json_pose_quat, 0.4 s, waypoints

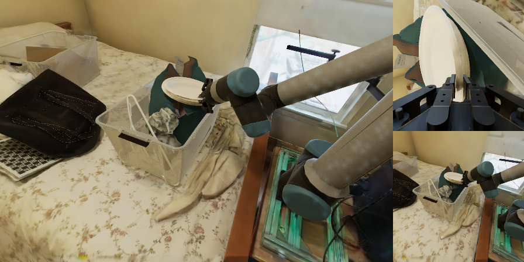R 458 -53 321, 59 -50 -63, -34 56 -76, 10. Camera 217 562 715, 29 -70 -65, -90 -44 8
{"arm": {"position": [0.458, -0.053, 0.321], "rotation": [0.220, -0.295, 0.854, -0.367], "gripper": 0.010}}

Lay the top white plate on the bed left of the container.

{"arm": {"position": [0.460, -0.054, 0.328], "rotation": [0.224, -0.293, 0.852, -0.371], "gripper": 0.000}}
